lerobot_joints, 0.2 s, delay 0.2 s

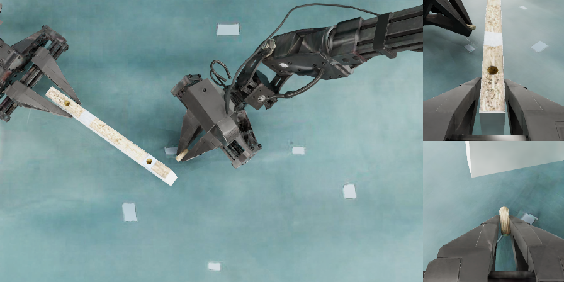R joints -15 33 19 -83 -45 46, -15 56 33, -55 66 -52, 77 63 -1, 6. L joints 66 26 63 102 -79 -1, 52 225 67, -57 -80 -19, -81 59 0, 16. Camera -166 2 797, 22 1 -98, 0 -100 -1
{"right_j1.pos": -15.4, "right_j2.pos": 33.1, "right_j3.pos": 19.5, "right_j4.pos": -82.8, "right_j5.pos": -45.1, "right_j6.pos": 46.1, "right_grip.pos": 10, "left_j1.pos": 65.7, "left_j2.pos": 25.7, "left_j3.pos": 63.4, "left_j4.pos": 102.1, "left_j5.pos": -79.0, "left_j6.pos": -1.0, "left_grip.pos": 26}

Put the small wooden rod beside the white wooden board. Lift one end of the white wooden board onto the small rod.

{"right_j1.pos": -15.4, "right_j2.pos": 33.1, "right_j3.pos": 19.5, "right_j4.pos": -82.8, "right_j5.pos": -45.1, "right_j6.pos": 46.1, "right_grip.pos": 0, "left_j1.pos": 68.0, "left_j2.pos": 29.5, "left_j3.pos": 62.2, "left_j4.pos": 104.0, "left_j5.pos": -83.8, "left_j6.pos": 1.7, "left_grip.pos": 0}
